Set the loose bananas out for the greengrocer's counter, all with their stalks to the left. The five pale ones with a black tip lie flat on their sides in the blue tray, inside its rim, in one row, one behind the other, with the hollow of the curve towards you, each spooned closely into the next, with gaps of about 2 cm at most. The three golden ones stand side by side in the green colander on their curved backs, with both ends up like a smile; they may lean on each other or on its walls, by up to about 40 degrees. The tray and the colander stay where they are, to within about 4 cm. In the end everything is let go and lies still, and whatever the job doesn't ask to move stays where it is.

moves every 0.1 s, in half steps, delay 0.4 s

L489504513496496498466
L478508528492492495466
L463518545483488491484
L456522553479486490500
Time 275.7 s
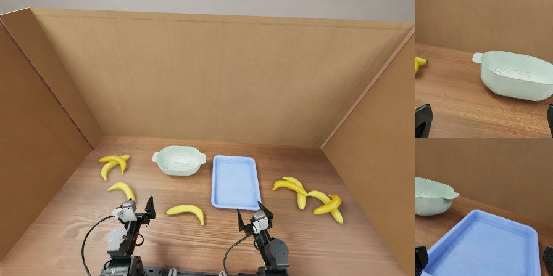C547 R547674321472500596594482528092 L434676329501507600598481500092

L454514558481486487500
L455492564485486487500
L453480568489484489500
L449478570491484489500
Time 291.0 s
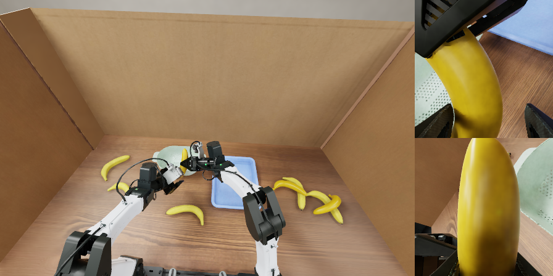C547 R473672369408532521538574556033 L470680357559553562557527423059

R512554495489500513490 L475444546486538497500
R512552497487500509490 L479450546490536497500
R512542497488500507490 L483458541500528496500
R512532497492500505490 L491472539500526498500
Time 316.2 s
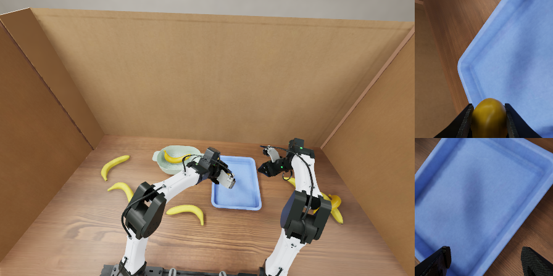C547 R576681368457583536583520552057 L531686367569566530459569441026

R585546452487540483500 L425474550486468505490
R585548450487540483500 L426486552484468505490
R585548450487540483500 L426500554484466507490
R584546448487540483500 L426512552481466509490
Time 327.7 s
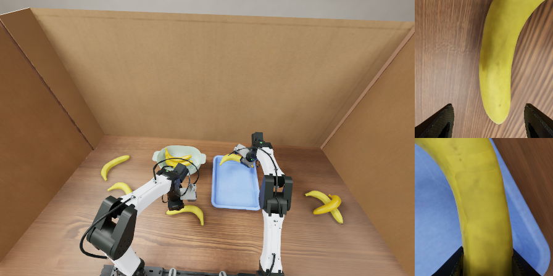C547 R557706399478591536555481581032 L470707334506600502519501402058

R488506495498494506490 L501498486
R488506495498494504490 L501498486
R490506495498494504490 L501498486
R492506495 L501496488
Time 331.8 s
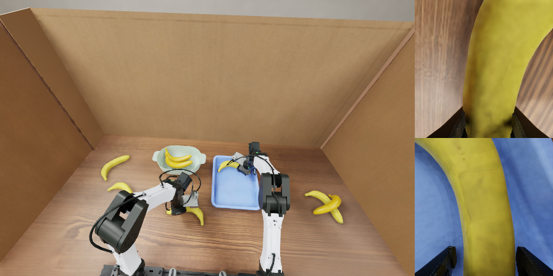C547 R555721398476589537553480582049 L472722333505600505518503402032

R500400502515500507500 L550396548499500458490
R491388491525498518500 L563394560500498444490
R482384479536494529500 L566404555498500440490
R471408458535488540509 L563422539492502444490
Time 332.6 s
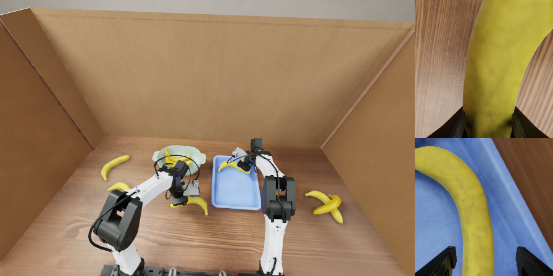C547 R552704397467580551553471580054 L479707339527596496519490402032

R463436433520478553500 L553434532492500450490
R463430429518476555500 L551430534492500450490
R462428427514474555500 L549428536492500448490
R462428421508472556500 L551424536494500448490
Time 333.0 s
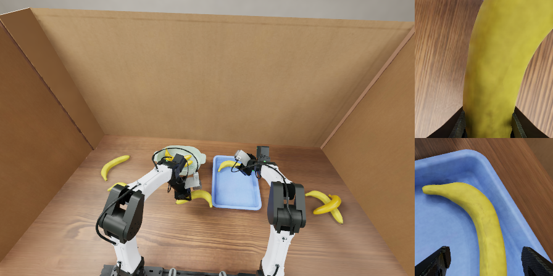C547 R547698390449562559554470579058 L486703343545588489517479404032

R462428419504472556500 L549422536494498448490
R464426414498472558500 L549418536494498448490
R465428410490470559500 L547418537494498448490
R465432408478472558500 L545418537492498448490
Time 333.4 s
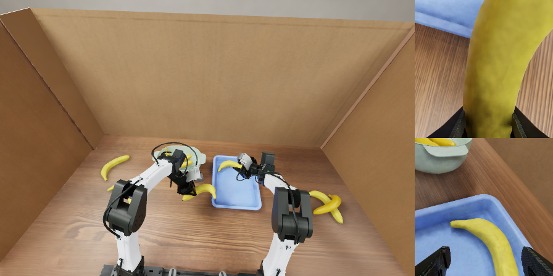C547 R541689383430540559552473581058 L492697347561577483513469406032

R467436408470472556500 L543418535492498448490
R479458429469480540500 L530430526495496458490
R477468434459480539500 L526430524493496460490
R477468438462484535500 L524430528495496462490
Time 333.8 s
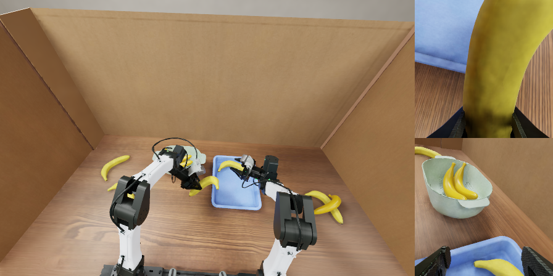C547 R535676374415515551548480585058 L499691351575563480506463407032

R480472441462486533500 L524432530495496464490
R473484454460488529500 L520434529497496466490
R468488468464490523500 L518436525498498468490
R470494478469492518500 L516440523498498470490
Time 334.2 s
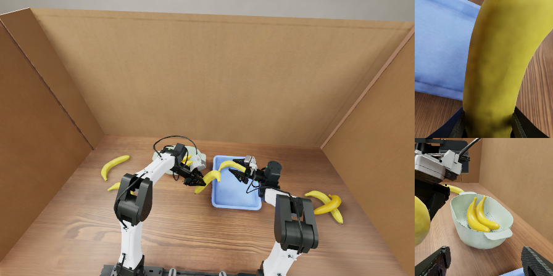C547 R532667365410499543543491590058 L504686353584550478501457410032

R477496484477496514500 L512446521500498474490
R485500487481500511500 L509448517500498476490
R487502491485502509500 L509448517500498478490
R489500491489504509500 L507452516501500480490
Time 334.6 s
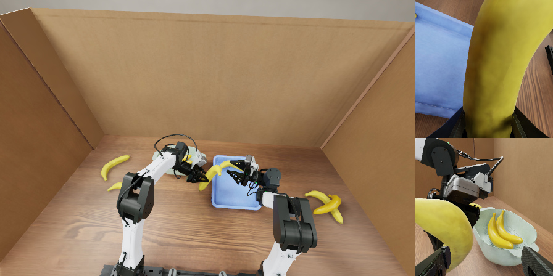C547 R527662360407494536536507593058 L507682356589540477498454411032

R488500495492504507500 L507454514499500482490
R488502499492504505500 L507454514501500482490
R492504499494504504500 L505456512501500482490
R498502498496506502500 L505458512503500484490
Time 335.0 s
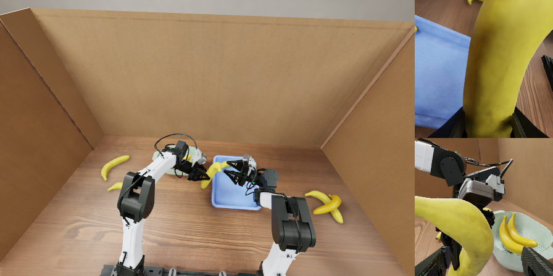C547 R524661359407492535533514593058 L508680357591535478496453412032

R502502500498506502500 L503460510503500486490
R504504498 L503462510503500488490
R504502496 L501464510505500488490
R502502496 L501464510505500488490
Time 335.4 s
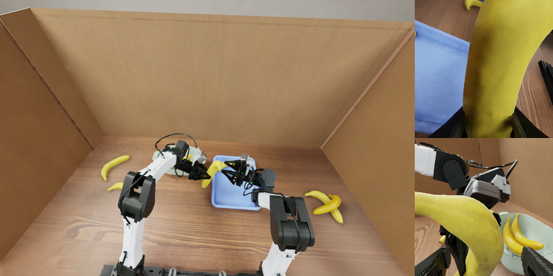C547 R522661359407491535533517593058 L509679358592532477495452413032

R502502496 L501468508505500490490
R502498496 L498476506504500494490
R502496496 L496484504
R500494498 L496490502
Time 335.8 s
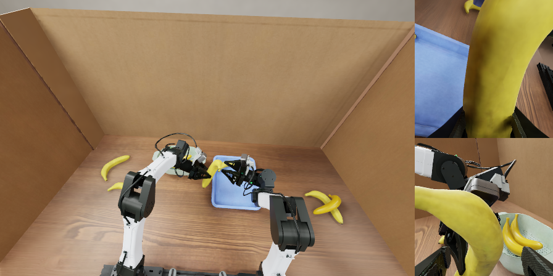C547 R522662360407491536534518592058 L510677358593530477494452412032

R500496498 L496496498
hold
hold
hold
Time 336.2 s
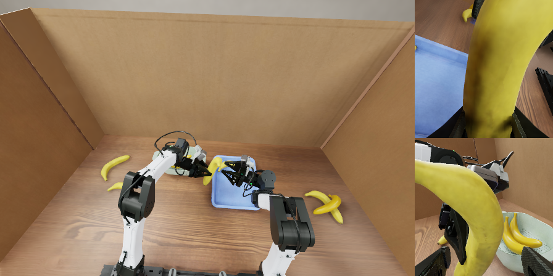C547 R522662359408491537535518592058 L510675359594527478492454412032

hold
R479500508502498500500 L500498500
R457500517504496500500
R444498524504496500500
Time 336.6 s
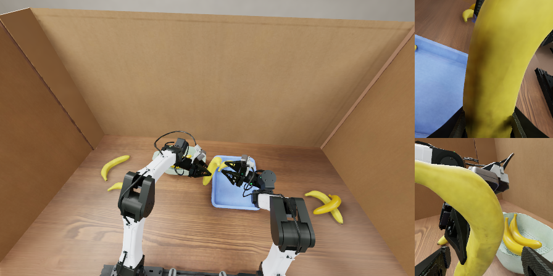C547 R522661359408491537535518592058 L510675359594527478493453412032

R444496534506498500500
R461498539
R468502534
R482506527
R492506523
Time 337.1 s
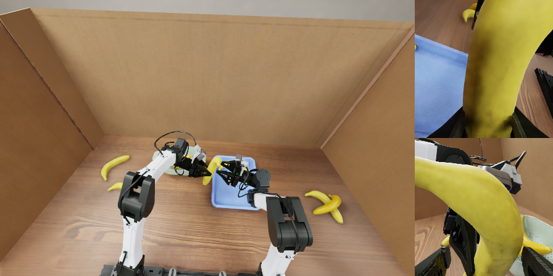C547 R514661360406490534532517593058 L509675359594527478493453412032

R495508520
R497508520
R497510520
R497510520
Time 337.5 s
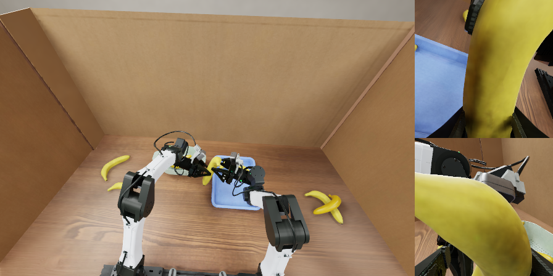C547 R511660361407490534532515593058 L509675359594527478493453412032

R497508514498500500460
R499504508498500500460
R498500502500498500463
R498500498500498500467
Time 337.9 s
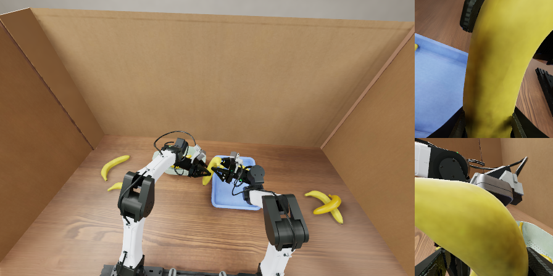C547 R510660363407490534533515593058 L509675359594527478493453412032

R498500498500498500467
R498500498500498500468
L500498500500500498528
L500498500500500498528
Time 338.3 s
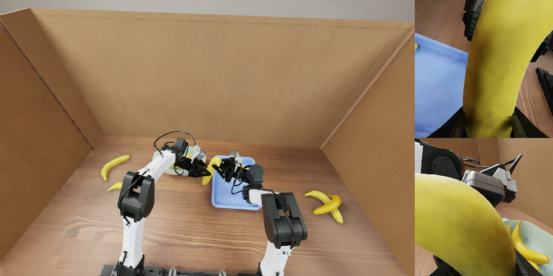C547 R510661364407490535533516593034 L509675359594527478493453412032

L500498500500500498522
hold
hold
hold
R506498502502500494490 L482498503
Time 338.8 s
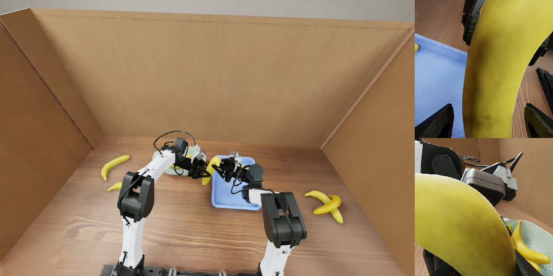C547 R510661364407490535533516593033 L509674359594527479493454412058

R510498503503500488490 L464494507
R517498507506502479490 L443492516506498500500
R521492510514504475490 L428498529512494499500
R527492514520506470490 L422512532512492501500
R529478514528504470490 L422528528510492505500
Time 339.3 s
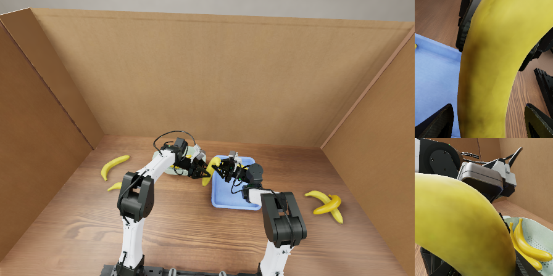C547 R509664364406494533531520593033 L507673358593528477494450414058

R531472514534502467490 L420540526509490511500
R529474518536502465490 L414550526509488517500
R529478518536502467490 L419552520505488518500
R530480522534502467490 L419552512501488520500
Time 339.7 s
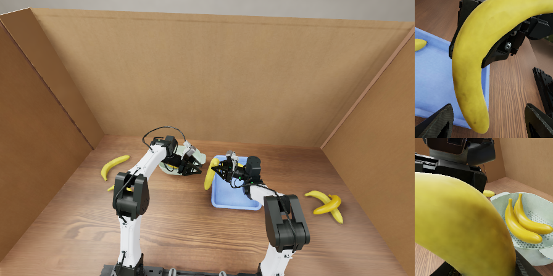C547 R511670366406511533534526590033 L495668361594528483499453412059

R532486524530502466490 L416552506498486522500
R532488524528502468490 L420548502498486522500
R532498526526502466490 L416544500498486522500
R532510528517504465490 L414540498500486522500
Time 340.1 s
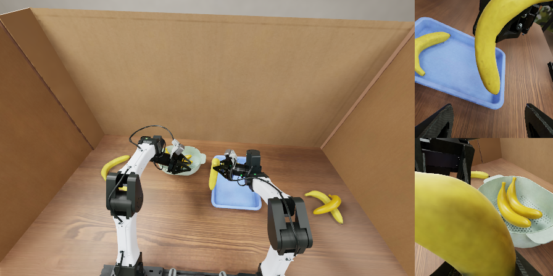C547 R513672367408525531536518592033 L482671366594534493508458410059

R532518530514504467490 L418540500500486522500
R532524530512504467490 L416542500498486522500
R532526526509502465490 L414542500500484522500
R530522524510502467490 L416542500499486520500
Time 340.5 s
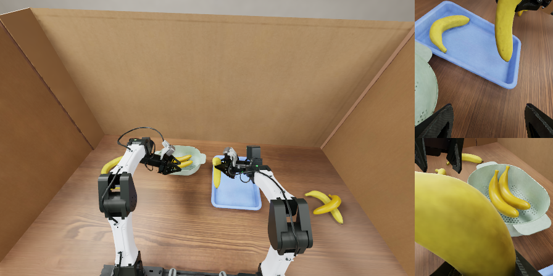C547 R515672369413538532537507593033 L469675368591542502520460411059

R530520526510502467490 L414540498498484522500
R530522524508502467490 L414542498498484522500
R528522522506502467490 L418540498497486520500
R528522522504502468490 L416540498497484520500
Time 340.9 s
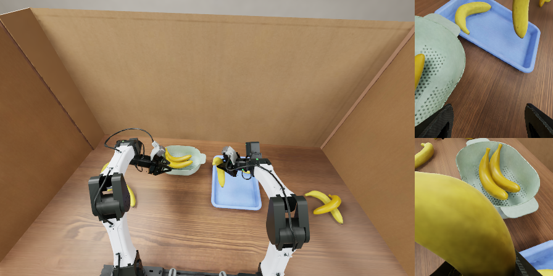C547 R519675373421551533539500592033 L456678370586549512533464413059

R526524522503502466490 L412542501497484520500
R522522520504500468490 L416540498495486520500
R521524516502500468490 L413542496495484520500
R521524516501500466490 L412542503498484522500
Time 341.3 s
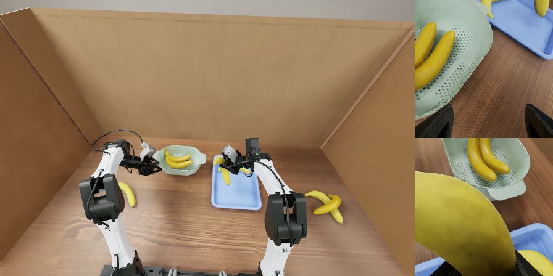C547 R523679376431563535539493592033 L442681372580556521544469416059

R521524516502500468490 L416540502497484520500
R521524518499500466490 L414542500495484518500
R523526518499500466490 L410542503495484518500
R523524518500500468490 L412542505493484519500
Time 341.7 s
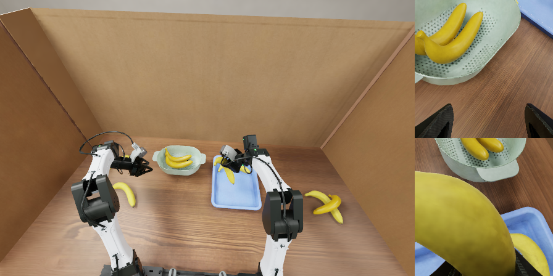C547 R526682378442574534538487592033 L429684373572562530555475420059

R525524516499502466490 L408546509495482518500
R525524516499502466490 L407552511493482519500
R523524514500502468490 L410558507491482517500
R525526514499502466490 L408560507489480515500
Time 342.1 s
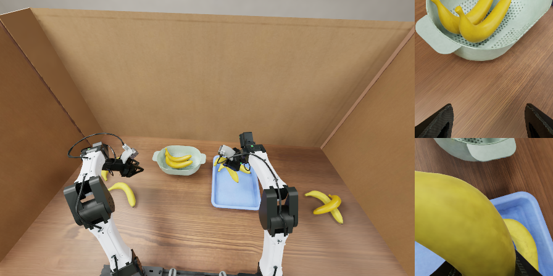C547 R528685381454582534535482592033 L416685374564567538564482425059

R527526514497502464490 L406558507491480515500
R527524514497502466490 L408556509491480515500
R527522516499502466490 L406558507491480515500
R529524516497502464490 L406558507489478515500
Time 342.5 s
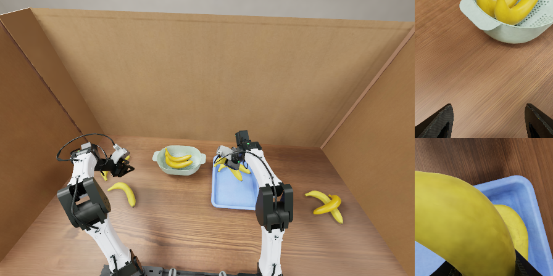C547 R531688383468589533532477592033 L403688376553571546571491431059

R529522514497502466490 L410560505489480513500
R529524516497500466490 L406560503489478513500
R529524514497502464490 L402560505491478515500
R529522514497502466490 L408560503491478513500
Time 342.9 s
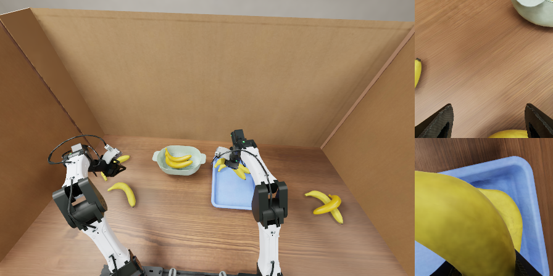C547 R533692386483593532529474592033 L389690379542574553578500438059

R529522512497502466490 L410560503491478513500
R529522512497502464490 L410562503491478511500
R529526514497502466490 L412566505491478511500
R529528512498502468490 L418570504489480509500
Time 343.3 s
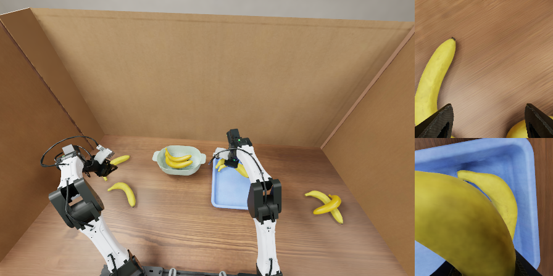C547 R536695388498595531525471592033 L375693381530576558584508446059

R527528508498502472490 L430570503488482507500
R524524504498500474490 L440566504488484507500
R520516505498500478490 L452560500490486505500
R516516505499500484490 L460560501490488503500
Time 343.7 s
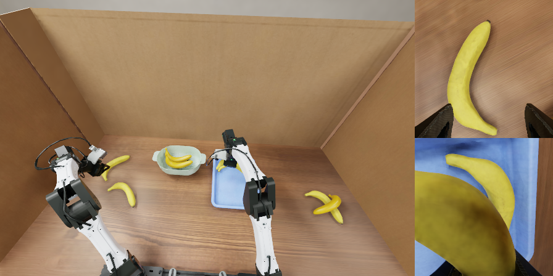C547 R538699391512595530521468592033 L363695383519576561588515454059

R514518503499500486490 L466560501490490501500
R514520501497500488490 L470564500488490501500
R512522501497500490490 L474564500490490499500
R510526499497500490490 L474562500490492501500
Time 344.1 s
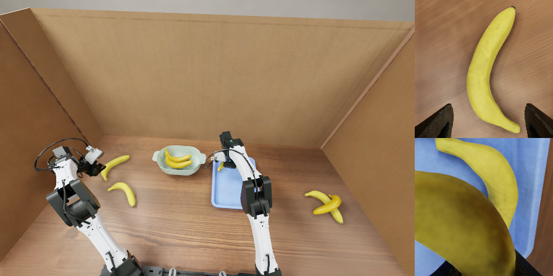C547 R540702392520593530518467593033 L357698385513577563589519458059

R510522499497500492490 L478558498490492499500
R510522495497500492490 L482556497490494499500
R509526491495500492490 L484556499490494499500
R509528487493500492490 L486554497490494499500
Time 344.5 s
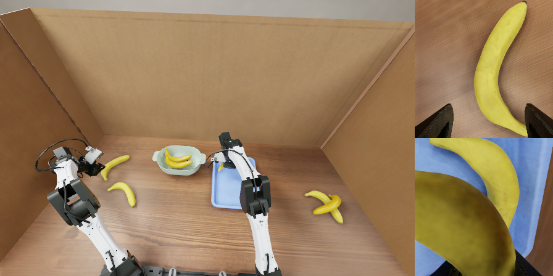C547 R541704393523593530518466592033 L355700386511577563590520460059

R511528483491500493490 L488552495490494499500
R511526485491500493490 L490552495488494499500
R511524485492500495490 L490552495488496497500
R511524485492500495490 L489552493488496497500
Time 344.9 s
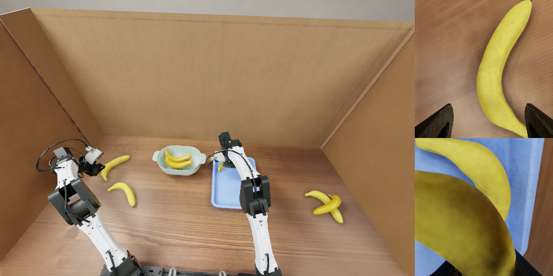C547 R541704394523592532518464591033 L354701387510577563590520461059

R511524485492500495490 L491552493488496497500
R509520487494500494490 L495546490490496497500
R507514491496500496490 L497528492494498498500
R504508496 L498510496
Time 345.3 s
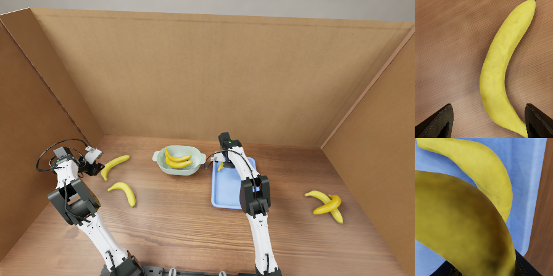C547 R541704394524592532517464592033 L353702387510577563590521461059

L500506498
L500506498
L500504498
L500504498
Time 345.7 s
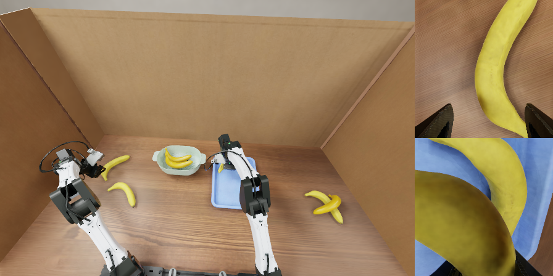C547 R542707392526592529517466593033 L353707387509579560591518462059

L500504498
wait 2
R500522498502500496490 L503520510
R502546496504502494490 L504538524
R501556490501502490490 L507552534
R499546490501502490490 L509552539
R498528496504502494490 L509532543
R500524496 L512516549
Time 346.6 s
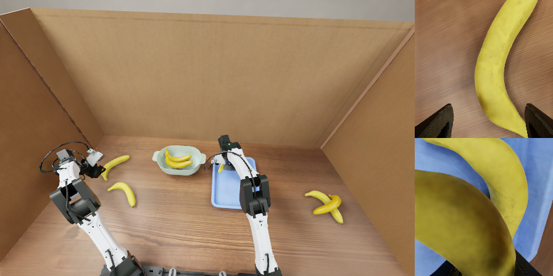C547 R542712392527592530516465592033 L352710387510580560591518462059

R502514502 L511502545504500504500
R500508506 L509498539
R499504512 L508492529504500504500
R499498516 L508490523504502504500
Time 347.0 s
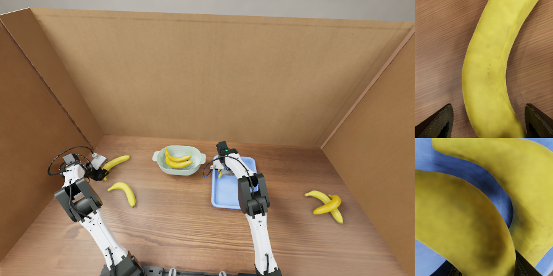C547 R542719391530590531514464592033 L352721390511581558592515463059

R499496516 L510490521
R499496514 L510490521
R499494512 L510490521
R501494512 L511490519
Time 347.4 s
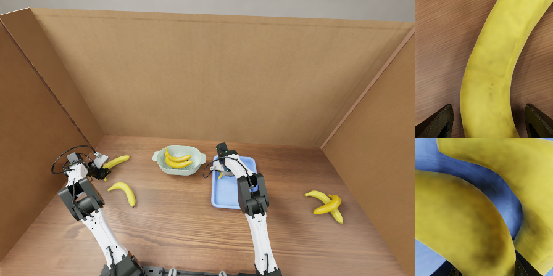C547 R542720391531590530514465592033 L352722392510580559592515464059

R501494512 L509490517
R501494512 L505492512
R501496508502504502514 L500492506502500502460
R500496504502504502509 L498496500500498502460
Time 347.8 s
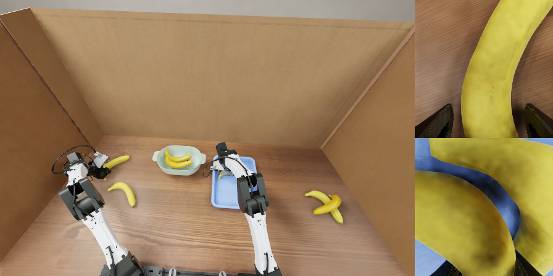C547 R542720392531590530514465592033 L353722393510580559592516463059

R502496502502502500507 L498498498500500500464
R502492504 L500500496500500500468
R500490502 L500498498500500500468
R500490502 L500498498500500500468
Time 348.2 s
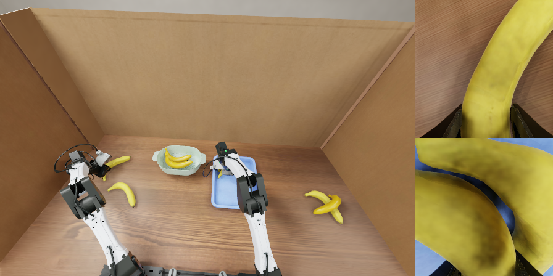C547 R542721393531590530515464592043 L353721395510579560591517463034

R500492502 L500500498
R498472504504500502500 L506466494
R498454504 L509432489500502502490
R498442504 L525408484502504502490
